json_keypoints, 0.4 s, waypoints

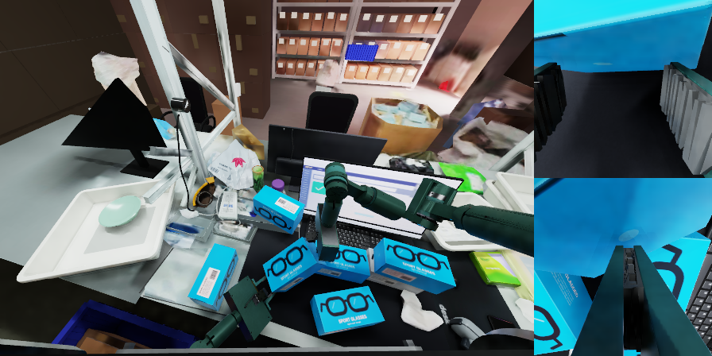R 336 -186 179, -5 -6 -100, 99 -13 -4, 0. L 265 -9 46, 65 -63 -43, -76 -56 -32, 51. Base. Camera 56 1 810, 72 0 -70, -1 -100 0
{"right": {"points": [341.6, -179.5, 298.6, 326.3, -185.0, 179.3, 346.1, -187.6, 178.5]}, "left": {"points": [187.3, 66.6, 97.4, 237.8, -28.9, 34.3, 291.9, 10.8, 57.3]}, "base": [0.0, 0.0, 0.000]}

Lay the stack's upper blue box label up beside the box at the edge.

{"right": {"points": [341.4, -180.6, 297.1, 324.0, -181.4, 178.0, 343.9, -183.7, 176.8]}, "left": {"points": [187.2, 73.1, 111.0, 236.3, -19.3, 42.6, 290.2, 18.1, 66.4]}}
